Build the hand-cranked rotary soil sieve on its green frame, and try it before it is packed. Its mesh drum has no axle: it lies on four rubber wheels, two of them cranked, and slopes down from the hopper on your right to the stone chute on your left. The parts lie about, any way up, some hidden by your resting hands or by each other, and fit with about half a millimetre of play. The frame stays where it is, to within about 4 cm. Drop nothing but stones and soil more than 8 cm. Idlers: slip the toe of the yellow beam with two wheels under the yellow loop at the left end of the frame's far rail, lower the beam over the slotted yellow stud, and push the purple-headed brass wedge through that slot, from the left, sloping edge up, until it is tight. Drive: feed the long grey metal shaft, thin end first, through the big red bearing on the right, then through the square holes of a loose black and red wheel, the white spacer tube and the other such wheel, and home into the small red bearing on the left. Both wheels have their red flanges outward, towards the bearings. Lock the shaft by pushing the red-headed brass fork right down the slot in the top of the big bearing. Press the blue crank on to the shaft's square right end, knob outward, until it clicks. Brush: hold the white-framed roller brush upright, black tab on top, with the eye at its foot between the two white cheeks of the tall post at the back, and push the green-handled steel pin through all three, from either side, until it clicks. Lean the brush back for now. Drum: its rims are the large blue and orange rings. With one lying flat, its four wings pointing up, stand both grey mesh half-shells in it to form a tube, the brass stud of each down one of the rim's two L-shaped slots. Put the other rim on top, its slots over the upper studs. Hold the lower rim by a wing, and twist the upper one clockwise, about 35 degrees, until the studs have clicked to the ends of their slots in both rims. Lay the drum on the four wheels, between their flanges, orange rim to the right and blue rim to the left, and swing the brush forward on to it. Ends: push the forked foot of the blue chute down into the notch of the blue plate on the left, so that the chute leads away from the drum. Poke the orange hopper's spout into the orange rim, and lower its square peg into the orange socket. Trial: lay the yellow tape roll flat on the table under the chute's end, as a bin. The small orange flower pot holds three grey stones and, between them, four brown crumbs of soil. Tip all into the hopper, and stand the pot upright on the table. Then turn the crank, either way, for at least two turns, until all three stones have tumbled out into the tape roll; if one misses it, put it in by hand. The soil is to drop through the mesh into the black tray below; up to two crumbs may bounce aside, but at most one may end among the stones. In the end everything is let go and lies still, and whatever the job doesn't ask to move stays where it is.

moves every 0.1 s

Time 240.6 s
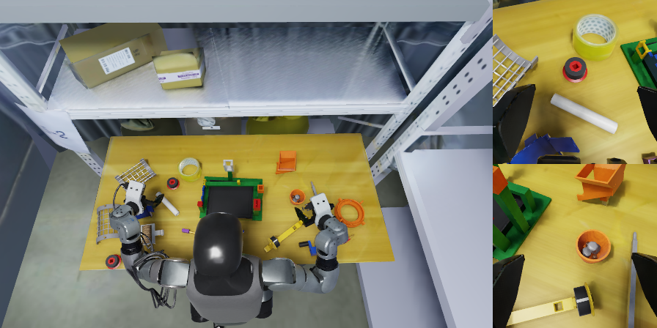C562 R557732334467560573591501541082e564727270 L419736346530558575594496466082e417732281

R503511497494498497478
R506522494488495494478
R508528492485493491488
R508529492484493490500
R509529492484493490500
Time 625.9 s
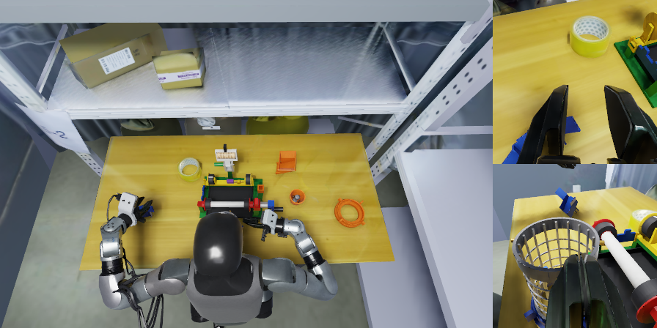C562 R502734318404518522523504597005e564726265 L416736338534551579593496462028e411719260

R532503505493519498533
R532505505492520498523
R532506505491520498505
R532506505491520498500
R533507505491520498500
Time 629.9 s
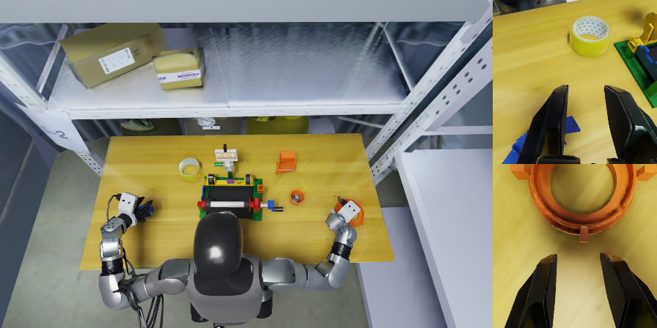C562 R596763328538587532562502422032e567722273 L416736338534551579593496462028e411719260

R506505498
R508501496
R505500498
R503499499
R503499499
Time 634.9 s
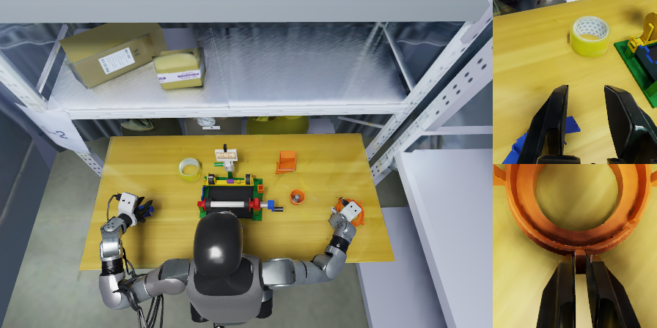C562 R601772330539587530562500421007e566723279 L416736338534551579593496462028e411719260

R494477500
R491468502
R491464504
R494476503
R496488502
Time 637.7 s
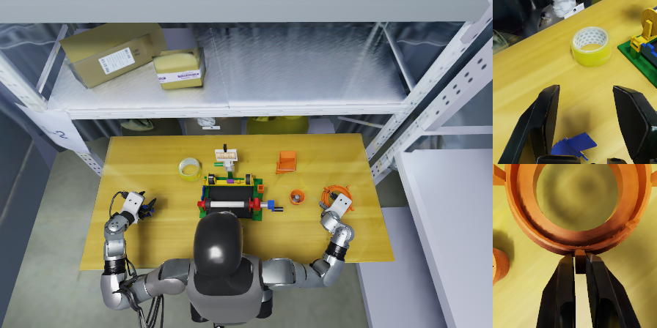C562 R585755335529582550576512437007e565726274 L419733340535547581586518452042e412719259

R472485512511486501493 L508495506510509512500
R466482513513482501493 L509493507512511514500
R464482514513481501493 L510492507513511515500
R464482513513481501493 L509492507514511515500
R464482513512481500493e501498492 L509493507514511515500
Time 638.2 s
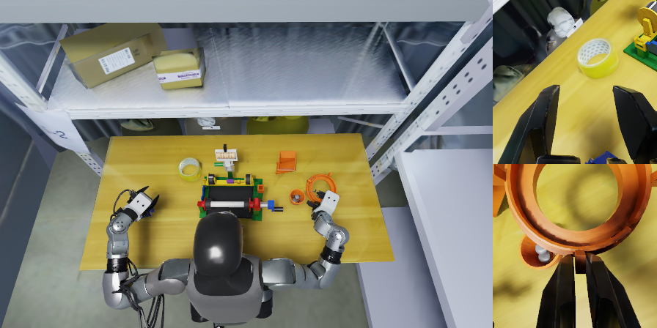C562 R570747340510570571590524464007e563729273 L422730344539540583570546446042e412721260

R477488508508488500493e504494491 L506496505509507510500
R476488509507488500493 L506496504508507509500
R470486512508486502493 L507495505510508510500
R475488510506488501493 L506495505509507508500
R474489509505488501493 L507496504509507509500
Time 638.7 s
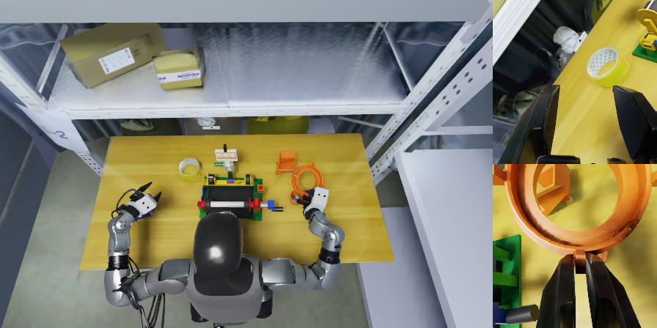C562 R559740344495561579595528485007e564728273 L425727346542534584556563446042e412722262

R470488510506486501493e504493504 L508495505510507510500
R473489509505487501493e505492502 L507495504509506509500
R472488510506486500493 L507495505509506509500
R469486511506485501493 L508494505511507510500
R474488509505487501493 L507495505509506509500
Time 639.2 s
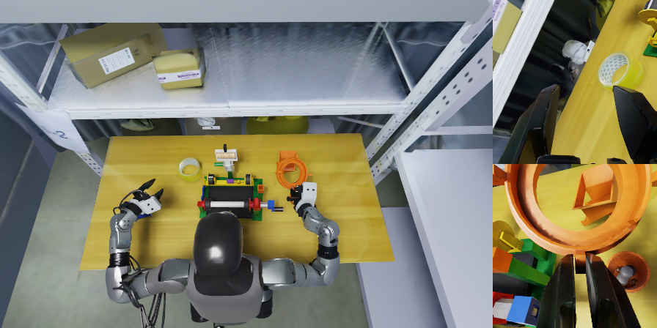C562 R545734348476553582595529509007e565726276 L428725348546529584540578452042e412723264

R474490508505487500493 L508495504510507509500
R470488510506484499493 L510494505512508511500
R477490509505488499493 L508494504510506508500
R476491508504487499493 L509495504510506509500
R472489510505485499493e501493514 L511492505512507510500
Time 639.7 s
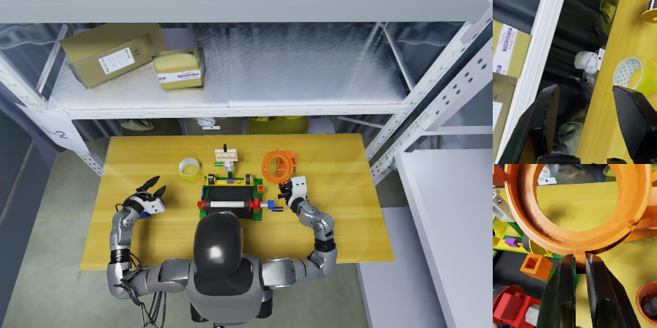C562 R533728352460546579591526531007e564725282 L431722350550523584524589461042e412724267

R478491508505488500493e502493510 L509494505509506508500
R478491509505488500493 L510494504510506509500
R473487511506486499493 L511492505512507510500
R478488509505488499493 L510493504510506508500
R478491509504488499493 L511494504510505509500e503505510
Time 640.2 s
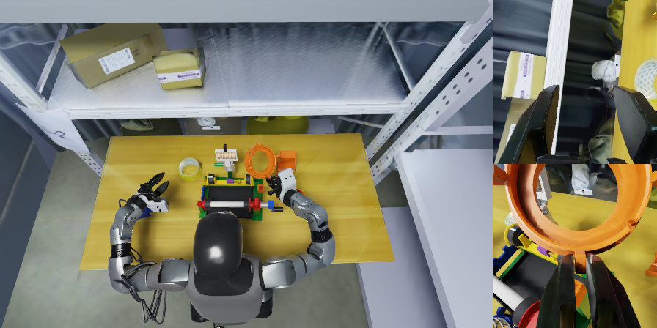C562 R522722355444540572583521552007e564721290 L435719352554517582508596474042e412724271

R474489511505486498493 L513492504512506510500
R479489510505489499493 L511493504510505508500
R479491510504489498493 L512494503510504508500
R474488512505486497493 L515490504513505509500
R479488511505488498493 L514491503511504508500
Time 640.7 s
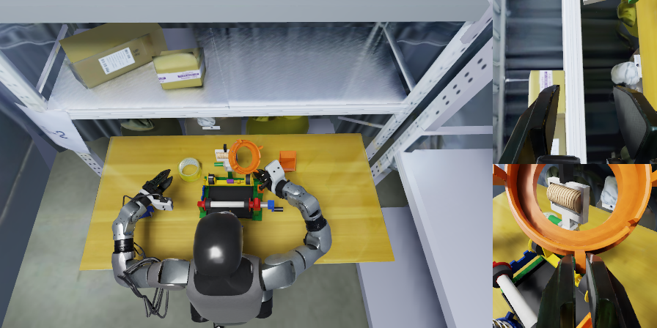C562 R510716358430536562570514571007e561717298 L440716354558511581492599491042e413726275

R480492511504488497493 L516491503512504509500
R475489512504486496493 L519489504514503509500
R479487510505489497493 L516489503511503507500
R478491510504489497493 L519489502512502508500
R473489511504486496493 L523486502514501510500
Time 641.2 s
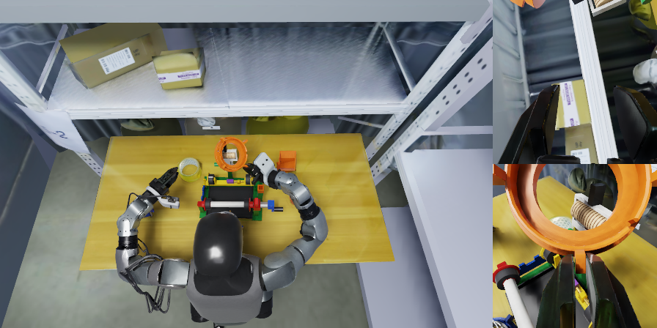C562 R499712361421537549555505584007e558712305 L446712356559506580479597509042e414728279

R477487511505488497493 L520487502512500508500
R491497507502495498493 L523486502512498509500
R499502504 L529482502514496510500
R498497502 L535479501515494512500
R498496502 L532482501512493511500
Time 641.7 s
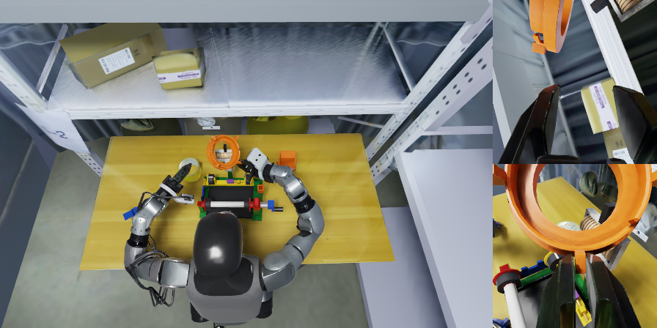C562 R496711362419538544549502587007e555709309 L458705357554499584462589525042e417730284

R498496502 L527485500509493509500
R499496502 L516491500505496505500
R499496502 L514493499504496504500
R499496502 L513493500503496504500
R499496503 L515491499504496504500
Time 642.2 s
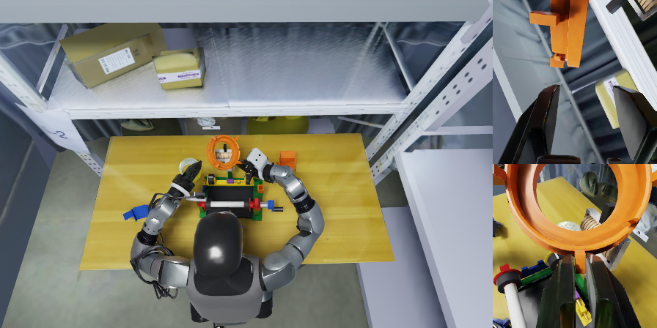C562 R495711362419538544549502587007e555709309 L465700358548497588453583528042e420731290

R499496503 L513494499502497504500
R499496503 L511495499502497503500
R498495502 L510495500502498503500
R498495502 L509495500502498502500
R498495502 L509494499502498502500
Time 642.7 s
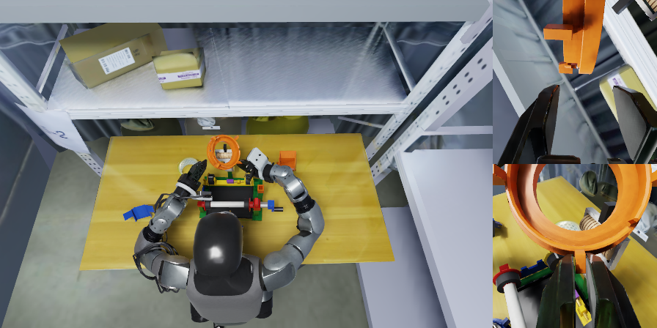C562 R496711363419538544549502587007e555709309 L469699358544498590447580528042e422731294

R498495502 L509494499502498502500
R498495502 L507495499
R499496502 L504497499
R499497501 L503498499
L503497499
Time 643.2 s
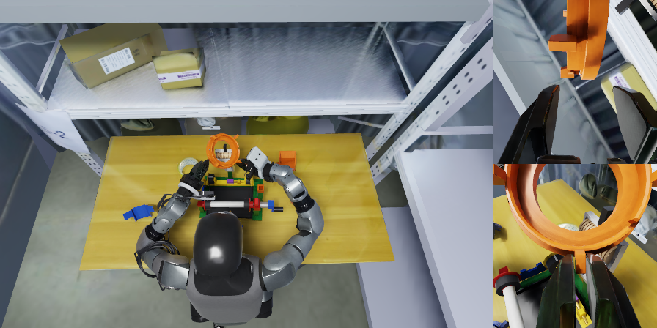C562 R495710363419537545549502587007e554709309 L470698358542498591445579527042e423731295

L503497499
L503497499
L503497499
L503497499
L503497499
L502497499
L501498499
hold
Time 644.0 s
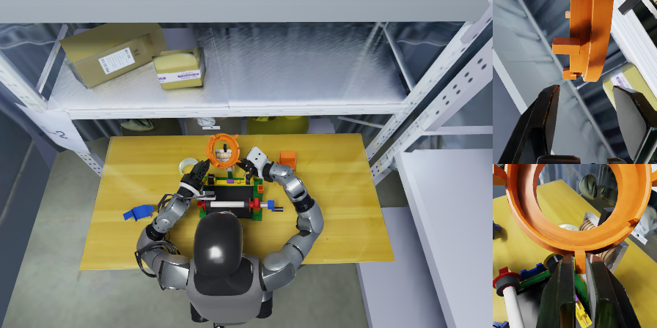C562 R495710363419537545548501587007e554709309 L471698358543497590445579528042e424731296

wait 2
L504499507
L507498513
L507500516500500501500
L504503511
L504503509
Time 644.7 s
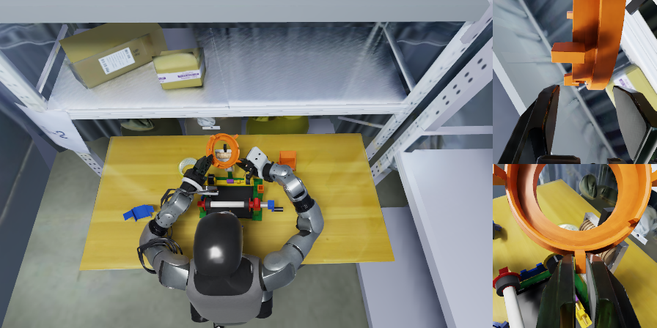C562 R495710363418537545548501587007e554709309 L473697362543497590445579529042e425730299

L505501508
L505500509
L504501509
L504500508
L504500508
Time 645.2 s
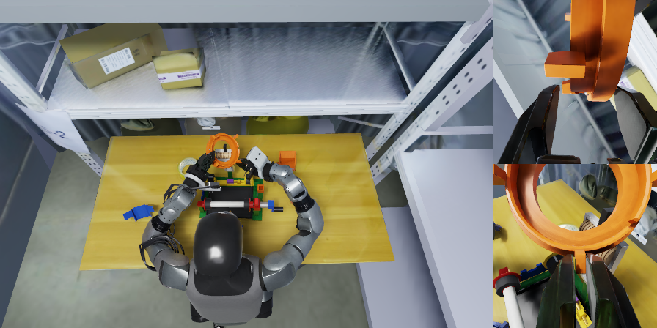C562 R495710363418537545549501587007e554709309 L474697366543497590445579529042e427729302

L503500506501500501500
L502501504
hold
hold
hold
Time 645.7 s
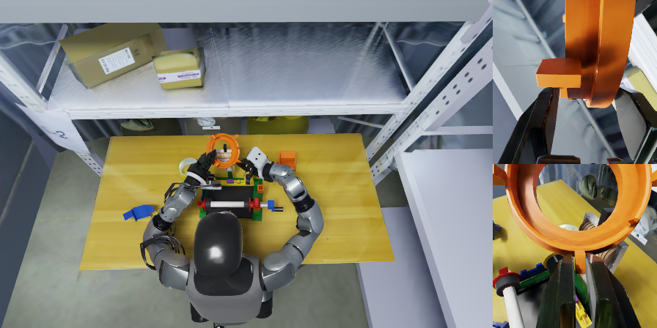C562 R495710363418537545549501587007e554709309 L475697367543497590444578529042e428729303

hold
hold
hold
L500499500500501500460
L500499500500500500460
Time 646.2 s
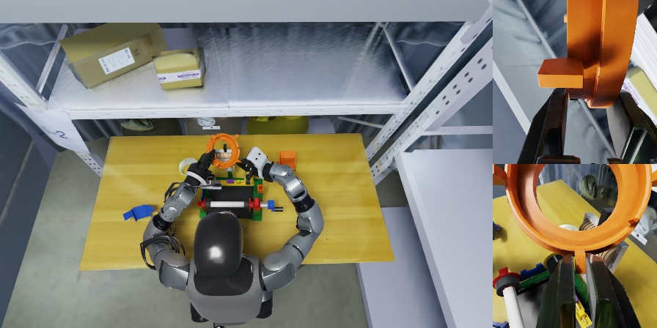C562 R495709363418537545549501587007e554709309 L475697367543497590444578529028e428729303

L499500500500500499474
L499500500500500500473
L499500500500500499473
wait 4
R500500500500500500514
R500500500500500500510
R500501500499500500507
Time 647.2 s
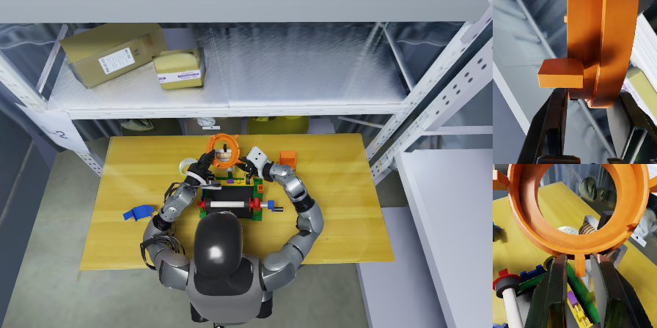C562 R495709363418536545548501588016e554708309 L475697367543497590445578529028e428729303

R501503499
R501503499
R501503499
R501503500
R501503500
R501503500
R501502500
R501503500
R501502500
R501502500
R501503500
R501502500
R501502500
R501503500
R501502500
R501502500
R508499496
R515496491
R519494488
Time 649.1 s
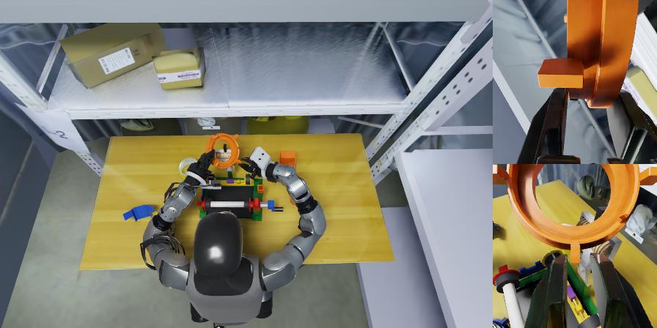C562 R499708362419537545549501587016e556707308 L475697367543496590445578529028e428729303

R518493486
R521484492500499500533 L500493498497501497490
R524476498499499501533 L500487497495501493490
R528471504499500501520 L500483496493501490490
R521483504 L500490498494501492490
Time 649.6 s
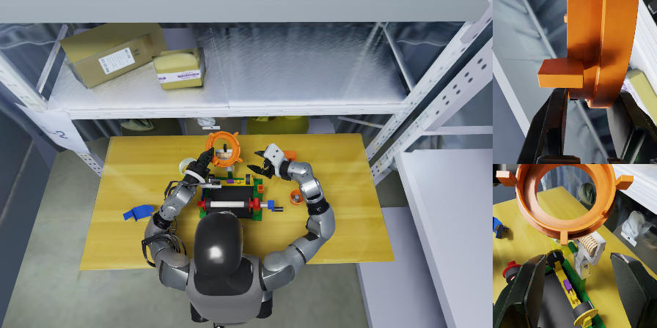C562 R508697360417535544547500588048e560701305 L475692366543497590452584526028e429728305

R521485504497497505500 L499495497492501490490
R523481503497492510500 L499499496489501487490
R521483504498494508500 L499498496492501489490
R516491503498493510500 L499500496491501488490
R511494500498491513500 L499502496489501486490
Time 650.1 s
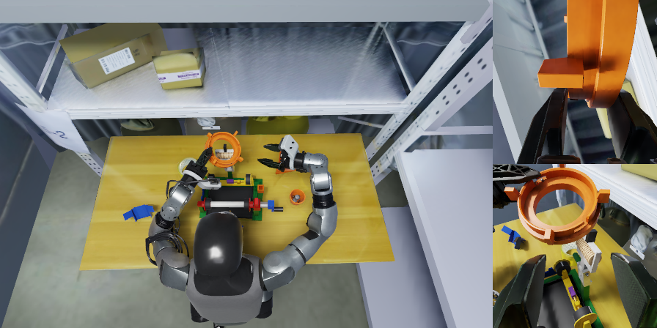C562 R515689361409524534536509593049e559697306 L475691364544500590468594515028e432729306

R509493500499489517500 L500504494486501483490
R506493499500489518500 L499506494486500484490
R504494498502490519500 L499508494485500484490
R503495497503492520500 L499509495485500484490
R498497496508494519500 L500510495484501484490
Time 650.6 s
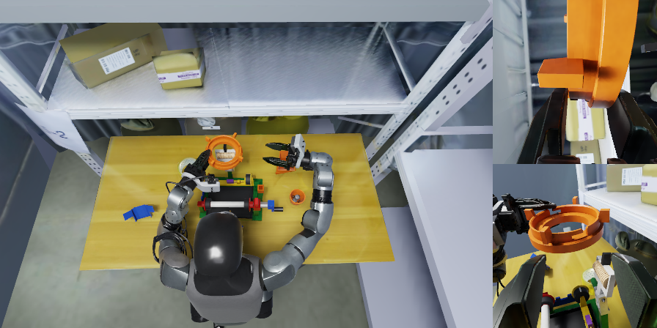C562 R517687361402497520519516597049e557702308 L474692362545506589495600495028e438732307

R495498495513497517500 L500511494484501484490
R491499494518501509500 L500512494484501485490
R490499493521505504500 L500512494484500485490e503502500
R489501493522507498500 L500514494484500485490e500501499
R488502494522508495500 L502515493484501486490
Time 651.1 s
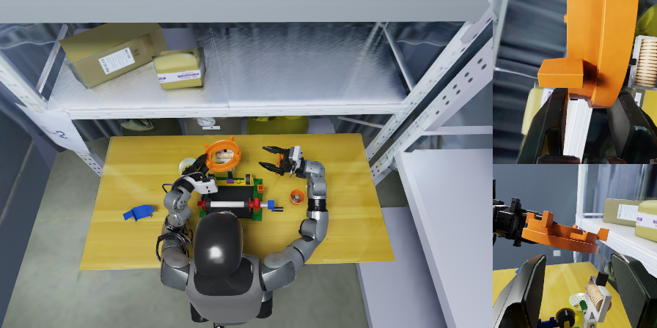C562 R513690359404481522523493597049e558714305 L473697359548514587521594473028e441733308

R489503495521509491500 L504516493483502486490
R489506496519509489500 L503517493482502486490
R490507496518509489500 L501516494483501486490e496499499
R490507497518509488500 L500515494484500486490e492498499
R490508497518509488500 L503518493482502487490
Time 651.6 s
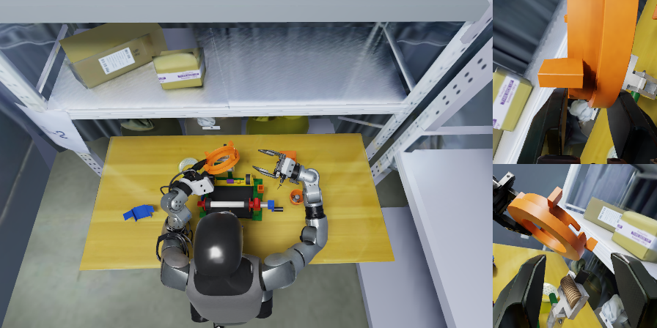C562 R509692357405488530533462586049e559718301 L473702356553522582542577452028e441733308

R490508497517509487500 L504520492482503487490
R490510497516509486500 L502521493482503487490
R490511497516508486500 L501520493482502487490e493502496
R489512497516508485500 L501520493481503487490e490501495
R490512497516508485500 L502522493481503488490
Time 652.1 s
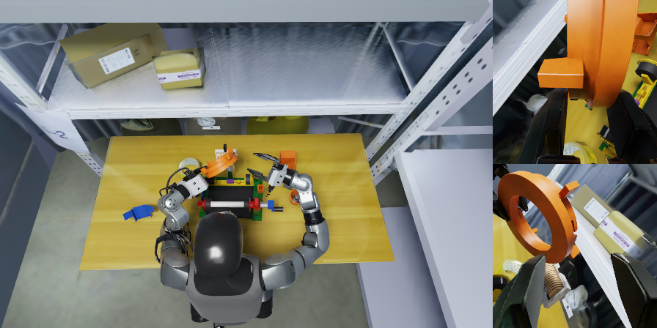C562 R505695356409496540533435568049e560719298 L473710353561529573555551434028e440734306

R489513497516508485500 L503524492481504487490
R489513498515507485500 L501524493481504488490
R489514498515507484500 L501525493481504488490
R489515498515508484500 L501526493481505488490e495508489
R489517497515508484500 L502528492481505489490e494510487
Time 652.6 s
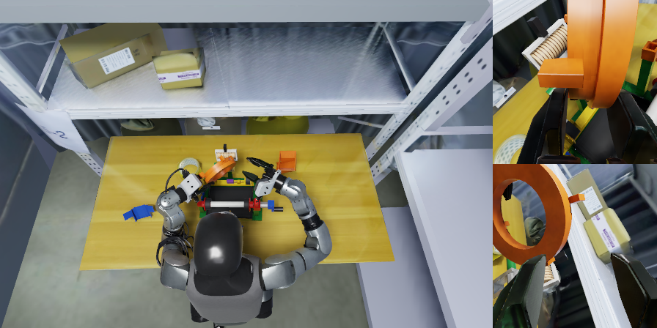C562 R501699355414503550523414545049e562720295 L473719351571533562559519422028e440738302

R488517497514507484500 L503528491481506489490
R487519497514507484500 L503530492482506488490
R486520497514507484500 L502532492482507488490
R483524497513507485500 L502537492485507490490
R481526497511506487500 L502539493487507492490e497512477
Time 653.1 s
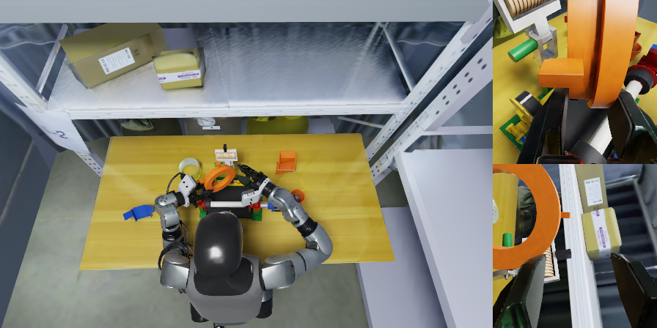C562 R494707353420509560506403522049e562720294 L473734348581533549555487418028e442744296

R483524497508505490500 L503534493490506494490e493509479
R484523497505503494500 L504518495495505496490
R485521497502501497500 L506506496499504498490
R486519498 L504502497501503500490
R489516498 L504502496500503500490
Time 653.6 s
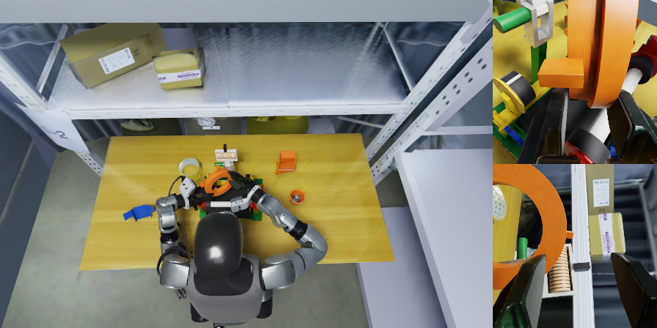C562 R488714351422510562500401516049e559724295 L473740348583532545552479417028e440745291

R491514498 L504502496500503500490e491498497
R493512498 L504503496e490498496
R494511498 L505503495499504500490
R495510498500501499500 L506502495500504499490
R495510498 L504502496
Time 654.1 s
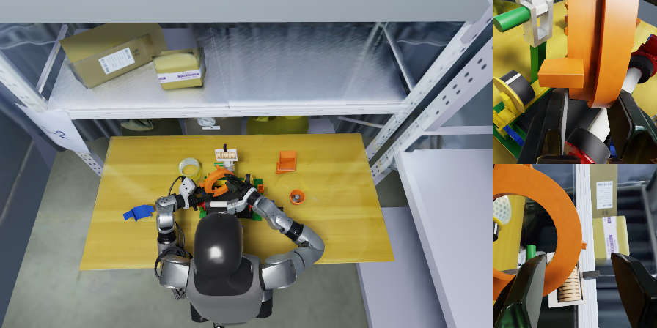C562 R484718351423510562499401515049e557726296 L473740347584532544552479417028e438745291

R494510498 L504502497
R495508498 L504502497
R497506499 L504502496
R499504499 L504502496
R499503498 L504502496
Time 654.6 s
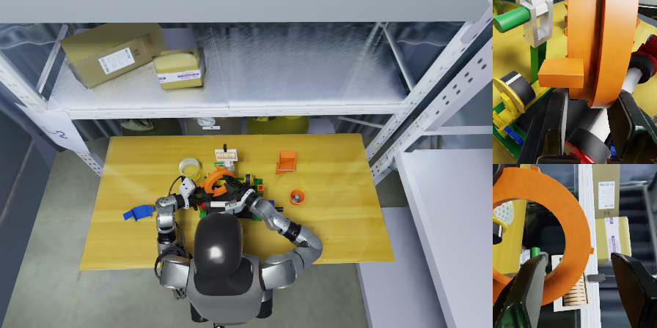C562 R483720351423510563499401515049e556727296 L473740348584531544552479417028e438745290

R499503498 L504502496
R499503498 L504502496
R499503498 L504502496
R499503498 L504501497
R499503498 L503501498
R499503498 L502500499
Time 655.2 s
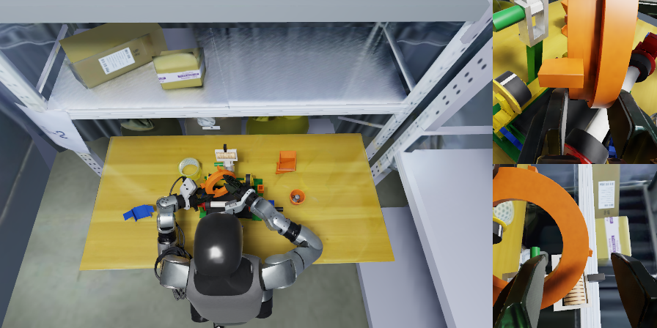C562 R483720351423510563499401515049e556727296 L473740347585532543550479416028e438745290

R499503498 L501500499
R499503498
R499502498
R499502498
R494503504
R489503508
R488504511
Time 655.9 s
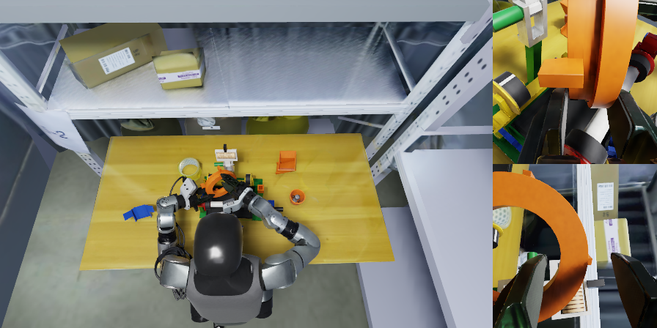C562 R480719352422509562500401514049e554728298 L474740347585531543550479416028e438745290

R493506507
R495506506
R495504505
R494503505
R494504505
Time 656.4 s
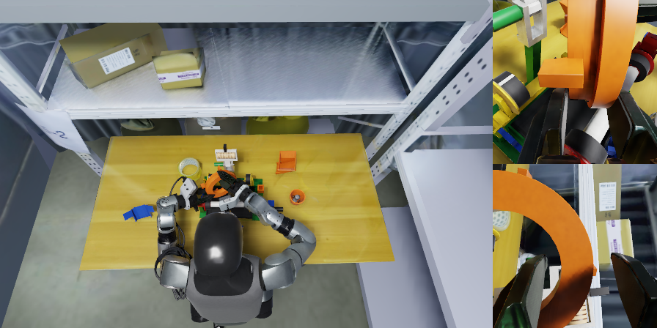C562 R478720355423510562499401515049e551728301 L474740347585531542550479416028e438745290

R494503505
R494503505
R496502504
R497502502
hold
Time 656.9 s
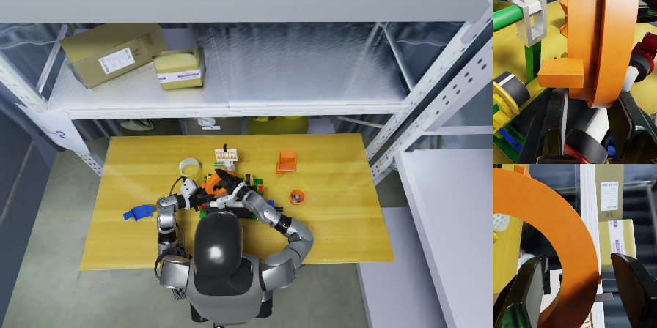C562 R476721357423511563499401516049e549728303 L474740347585531542550479416028e438745290

hold
hold
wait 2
R500500500500500500460
R500500500500500500460
R500500500500500500465
